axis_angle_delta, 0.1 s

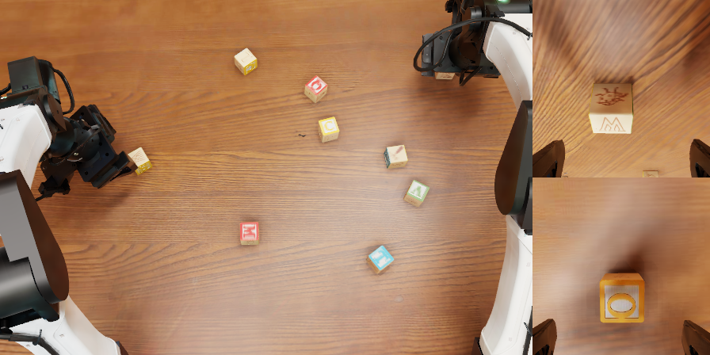R 531 -271 52, 32 -2 -95, -6 -100 1, 73. L 374 287 63, 23 -34 -91, 84 55 1, 72. Camera 12 33 907, 35 2 -94, -1 -100 -2

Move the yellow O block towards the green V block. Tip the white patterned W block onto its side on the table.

right position: 0.8 -0.3 -1.2; rotation: 0.56 -0.82 0.10 1.1; gripper: 7.2
left position: -0.6 -0.9 -1.8; rotation: -0.93 -0.26 -0.26 5.4; gripper: 7.2
